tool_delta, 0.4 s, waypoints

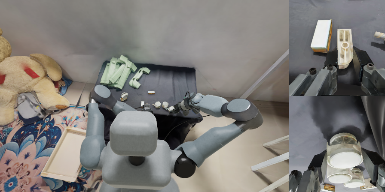R 217 1095 623, -42 87 28, -56 -1 -83, 50. L 16 1098 647, 0 59 80, 100 0 0, 20. Camera 1115, 0 82 57, 100 0 0

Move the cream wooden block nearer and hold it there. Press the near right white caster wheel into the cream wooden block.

R488499482500500500458 L510499493500500501480
